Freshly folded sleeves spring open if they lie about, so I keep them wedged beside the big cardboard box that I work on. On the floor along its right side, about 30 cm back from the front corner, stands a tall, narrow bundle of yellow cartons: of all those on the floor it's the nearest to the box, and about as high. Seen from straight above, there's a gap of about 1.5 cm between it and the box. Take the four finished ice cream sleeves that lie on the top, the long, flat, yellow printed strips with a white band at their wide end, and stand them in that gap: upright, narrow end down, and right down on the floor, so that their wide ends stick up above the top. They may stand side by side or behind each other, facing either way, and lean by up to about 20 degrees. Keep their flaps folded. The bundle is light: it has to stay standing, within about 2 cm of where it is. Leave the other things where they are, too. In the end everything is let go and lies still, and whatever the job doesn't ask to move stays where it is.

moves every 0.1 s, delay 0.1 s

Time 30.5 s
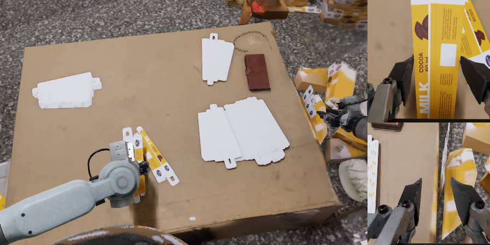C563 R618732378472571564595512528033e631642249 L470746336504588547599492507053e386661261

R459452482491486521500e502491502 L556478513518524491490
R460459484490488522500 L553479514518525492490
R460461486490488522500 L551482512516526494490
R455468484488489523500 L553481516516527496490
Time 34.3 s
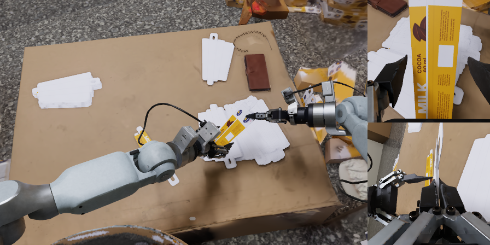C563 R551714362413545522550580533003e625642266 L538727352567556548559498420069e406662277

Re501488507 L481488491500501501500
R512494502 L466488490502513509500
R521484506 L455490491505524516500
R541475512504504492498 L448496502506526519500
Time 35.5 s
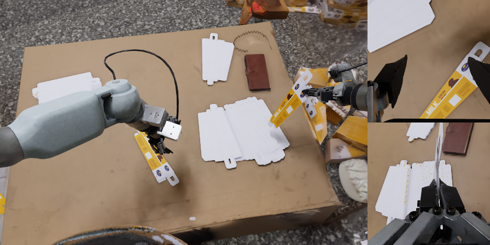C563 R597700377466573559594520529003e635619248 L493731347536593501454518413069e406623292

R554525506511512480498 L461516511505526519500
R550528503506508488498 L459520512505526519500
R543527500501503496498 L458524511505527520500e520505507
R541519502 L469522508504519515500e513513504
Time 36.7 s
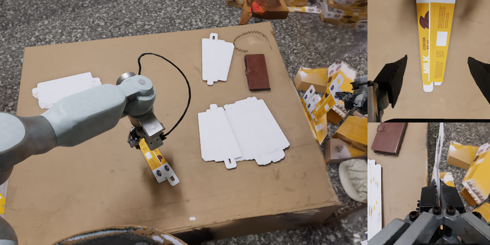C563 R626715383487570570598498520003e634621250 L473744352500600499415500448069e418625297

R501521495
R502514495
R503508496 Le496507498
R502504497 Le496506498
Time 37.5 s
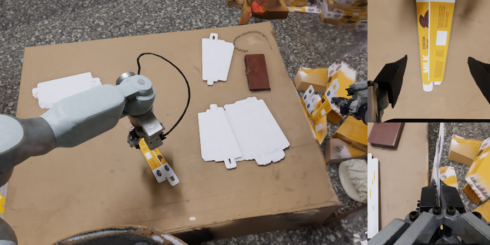C563 R626721382487571569598498520003e634622251 L472744353500600500415500448069e417626297

hold
hold
hold
hold
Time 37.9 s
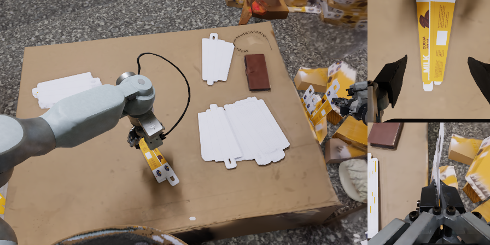C563 R626721382488571569598498519003e634623251 L472744353500600500415500448069e417627297

R498509498 L500507500
R496518497 L500514500
R496534494499499500498 L501522499
R498545492499498501498 L501526499
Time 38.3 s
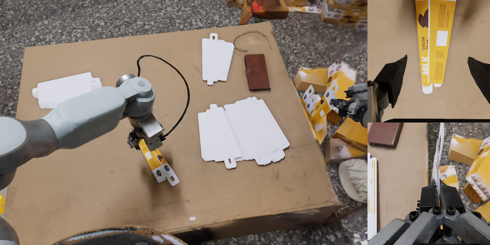C563 R625726382487570570598498520003e633625253 L472749353500600500415500448069e418630297

R500553491498497501498 L500526500499500499500e505526496
R502556492 L500525501e505528495
R503552495 L501521500
R502548496499500501498 L501518500
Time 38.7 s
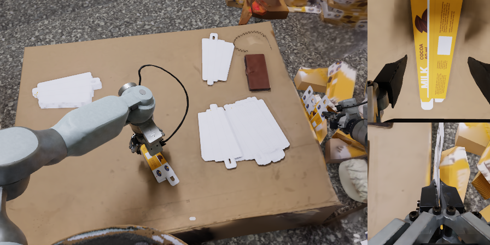C563 R625746380485570569598499522003e630635258 L472759353501600499415500448069e420638296

R503536497e489529507 L502513501
R503529497e491524504 L501511500
R502518499499500501498 L501507500e502512497
R500512499 L501505500e501511496
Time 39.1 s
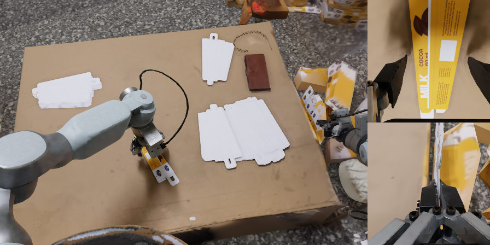C563 R626757379483571569597501523003e627643261 L472763353501600499414500448069e422641295

R501506499 L502503499
R499503499
R498502499
R498502499
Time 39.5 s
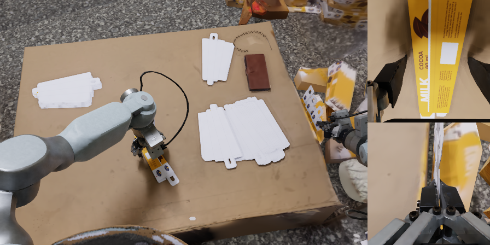C563 R626758379483571569597501523003e626645262 L472764353501600499415501448069e422644294

R498502499
R498502499
R498502499
R498502499
R499502499
R499501499
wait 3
R500500499500500500531 L500500500500500500460
R500500499500500500531 L500500500500500500460
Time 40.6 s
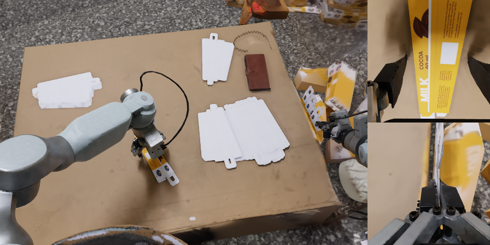C563 R626758379483571568597501523008e626645262 L472764353501600499415500448061e422644294

R501500500500500500525 L501499500500500500460
R501499501500500500509 L502498501500500500460
L501498500500500500460
L501498500500500500460
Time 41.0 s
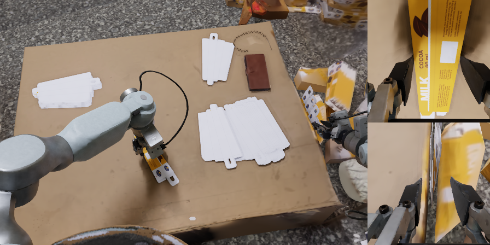C563 R626759379483571568597501523032e626644261 L472763352501600499415500448053e421643294

hold
hold
R502491493 L501488501500499499490
R504483484 L503477501500498498490
R502468473502499504500 L519464501501492491490
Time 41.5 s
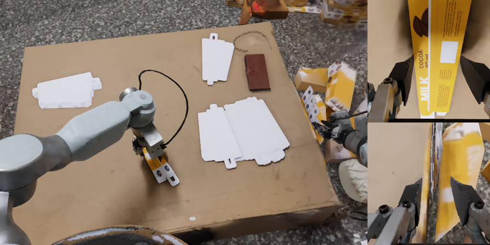C563 R628753375482570569597502523032e629638257 L473757352505600499417503444053e417641293

R494456467505498509500 L536458498502488484490
R482454464508496515500 L545460497502486480490e470505486
R469458464510494519500 L548466496501485479490e475514484
R464466463511494521500 L549472494501484479490
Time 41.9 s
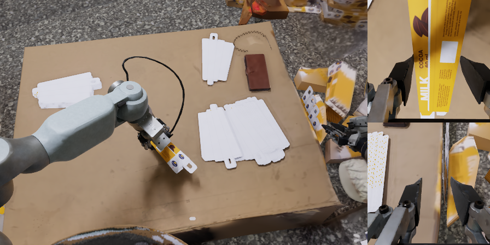C563 R621735364466557575594518529032e634627249 L488744353528596505433523430053e408641289

R464469463511494521500 L546475494501485479490
R462472462511494521500 L545476493501485479490
R461471463511494521500 L543478494501484479490
R458473463508495517500 L546478493502484479490e491533477
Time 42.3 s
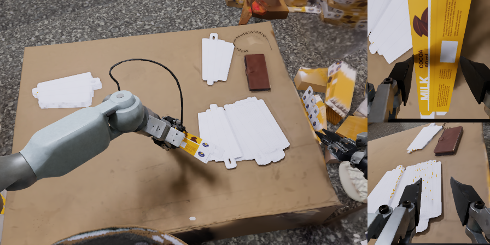C563 R606720350446528579581540542032e635621246 L506734353553583518462542418053e402650282

R456473465507496514500 L546479493501484480490e497538476
R452471467504497508500 L549478492501485479490
R451473467 L550476494501485479490
R447470471 L554477492501485480490
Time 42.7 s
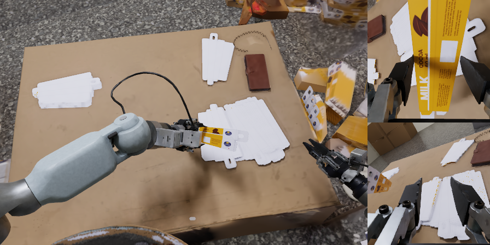C563 R589708337441516579575546547032e635614244 L525725352568564535497551414053e402664273

R443473473 L558475491501486480490
R445479486e499484496 L544482492500491486490
R450484499 L528489494500495492490e518520490
R460492518 L511494500500497497490e509510495
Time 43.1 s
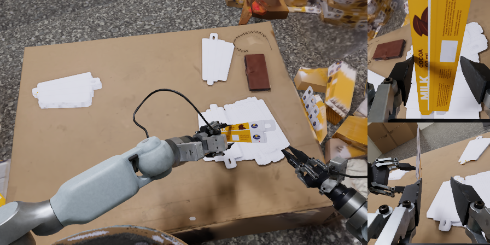C563 R569701331440518578575546547032e635607243 L542718351573549547520551416053e409675268

R467500531 L505498498
R476502531
R483501523
R492501512
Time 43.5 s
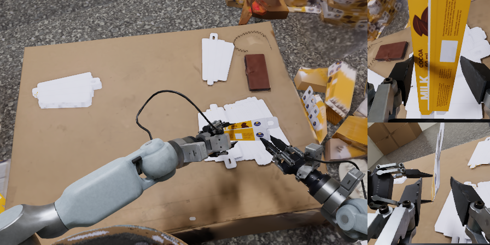C563 R558702342440517578574547547032e636613244 L543718350573549547521550416053e411677267

R497499504
hold
hold
hold
R499498503500500500467
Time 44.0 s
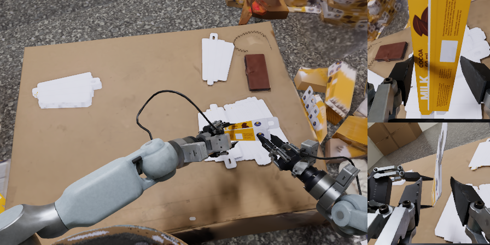C563 R557702342440516578574547547028e636615244 L544718350573549547521550416053e411677267

R499496506499500500467
R499496505500500500477
R499497502501500500495
R499498501
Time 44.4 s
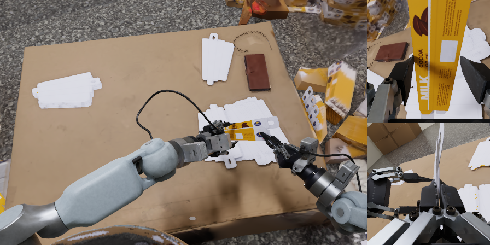C563 R557701343440517578574547547003e636614244 L544717350573549547521550416053e411677267

R500498501
R500498501
R500498501
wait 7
L500501499500500500540
L499501499500500500540
L499500498500500500536
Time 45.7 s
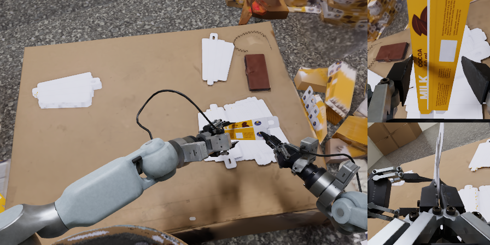C563 R557700344440516578574547548003e636615244 L544718350573549547521550416074e411677267

R499503498 L497498500501500500518
R499503498 L490493496501500499505
R500502498 L483488492
R510496503497501497498 L469477484
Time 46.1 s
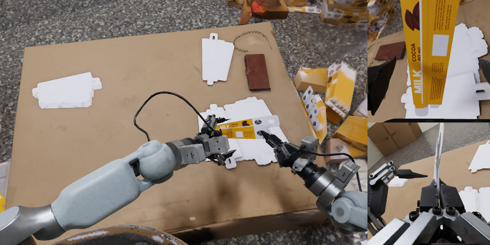C563 R557700344440516578574547548003e636612244 L540716348573549547520550416092e405675264

R521490508496502495498 L459467477
R542480519494504487498 L454463475
R556479524491506481498 L456461474
R564482529490507477498 L468470481
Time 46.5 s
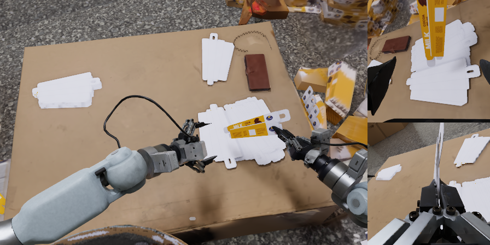C563 R573696350449535579584538538003e635602240 L521704338573549547521550416092e391670256

R562492529488507476498 L480479488
R562503529489507476498 L492490494
R563510530490507477498 L497495500
R561522527490507480498e503516513 L500497501
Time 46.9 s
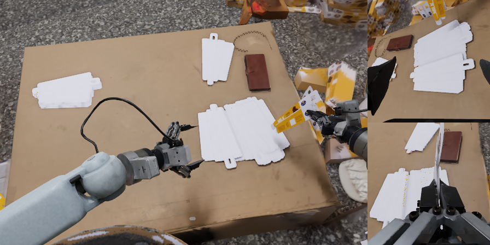C563 R601700362477565573597509523003e634596238 L516700335574549547521550416092e384667251

R560528524491506483498e504526516 L500497501
R555528517495503491498 L500498501
R549521514
R544515508
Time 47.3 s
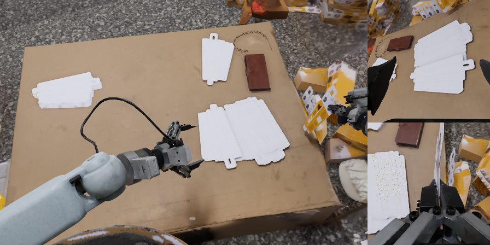C563 R619709369486571569598499520003e635603242 L516700334574548547521550416092e384667251

R536509506
R522504504
R513504502
R505507500
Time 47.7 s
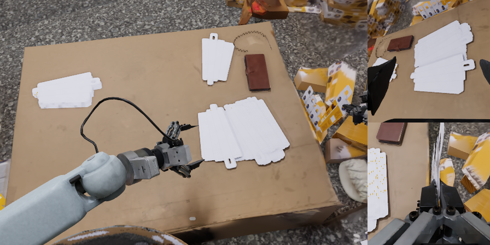C563 R628712370487571569598499519003e635608243 L516699335574548547521550416092e384666251

R503510500
R502514499 Le498495504
R502517499 Le498494504
R501518499
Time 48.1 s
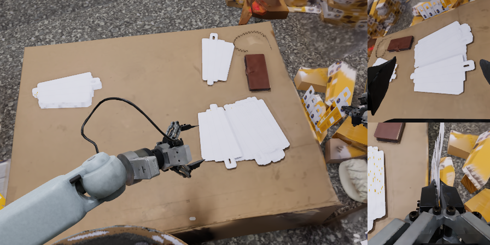C563 R628716371487571569598499519003e636611244 L516699335574548547521550416092e384666251

R500517499
R501510499
R501504499
R502500500
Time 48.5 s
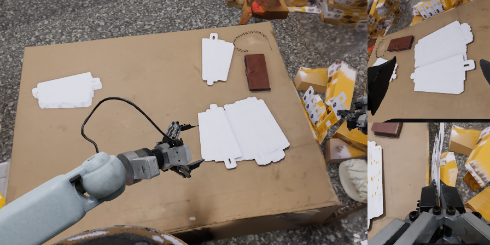C563 R628720370487571569598499519003e636615244 L516699335574548547521550416092e383665252

hold
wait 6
R498509498
R496518496
R496534494500499500498
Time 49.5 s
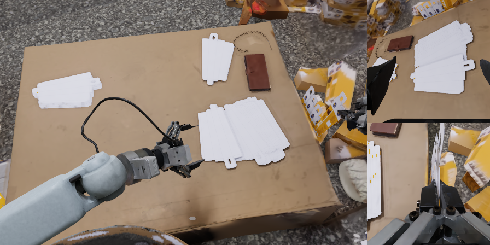C563 R628723370488571570598498519003e635618245 L516699335574548547521550416092e383665252

R498543493499498500498
R500551492499498501498
R502551494500498501498
R503549495499499501498
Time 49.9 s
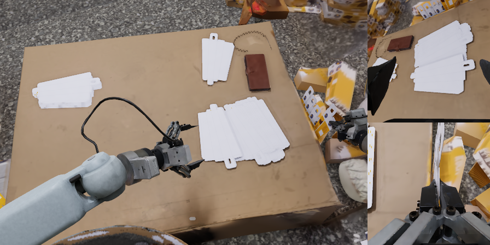C563 R627742368485570569597498523003e634629247 L516699335574548547521550416092e383665252

R503545498499501502498
R503532502
R503524502
R502513502e494518500
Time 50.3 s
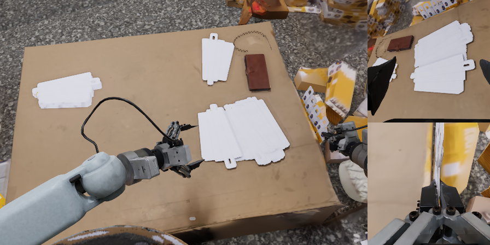C563 R628756367484571569597500522003e631641249 L516699335574548547521550416092e383665252

R501508502500500501498e495514499
R500504501
R500502500
hold
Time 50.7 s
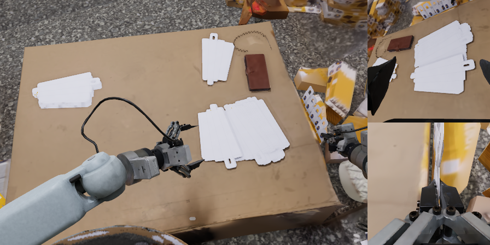C563 R629758368484571569597501522003e629645249 L516699335574548547521550416092e383665252

hold
R499500499500500501540
R499500499500500501540
R500499499500500500540
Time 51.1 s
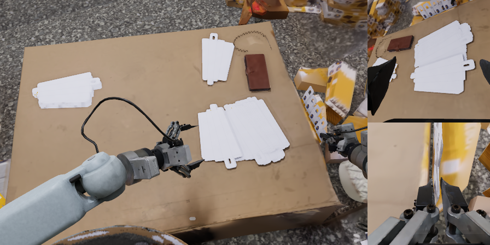C563 R629758367483571569597501522028e630645249 L516699335574548547521550416092e383665252

R500498499500500500540
R502490491500500500540
R504483483500500500540
R506464472500499500526
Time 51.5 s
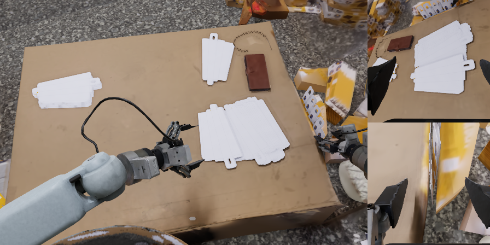C563 R630755364484571569598501522078e632636247 L516699335574548547521550416092e383665252

R506450464500499500514
R506440466499499499505
R500439469
R497455478
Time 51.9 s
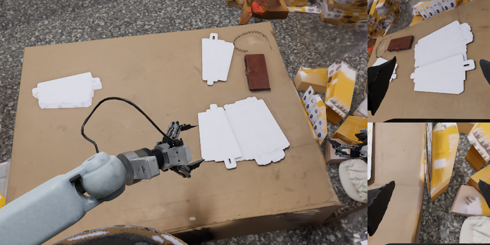C563 R634731352485570570598501521091e635611245 L516699335574548547521550416092e383665252

R497473486
R496491491
R499497497e497492505
R498500499e498497505
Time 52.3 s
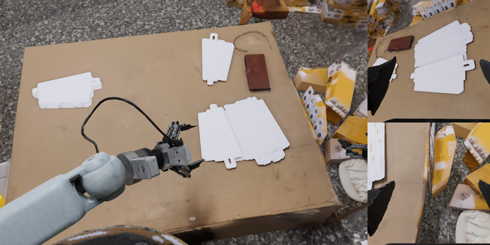C563 R634724349484571569598501522091e633597247 L516699335574548547521550416092e383665252

hold
hold
hold
hold
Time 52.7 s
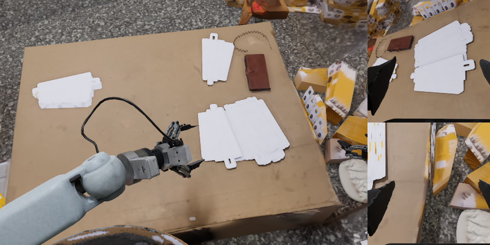C563 R633724349484571568598501522091e633596247 L516699335574548547521550416092e383665252

hold
hold
hold
hold
